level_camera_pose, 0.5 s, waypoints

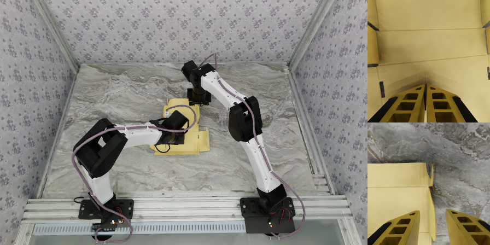R 68 887 637, 2 99 17, 100 -2 -1, 31. L -31 927 483, 21 89 41, 98 -18 -11, 0. Camera 942, 0 86 52, 100 0 0
R517722409502599517600498499031 L492732371521589541598482489000

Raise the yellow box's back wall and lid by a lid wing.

R517719410501598518600500499032 L492732370520590540598483490000
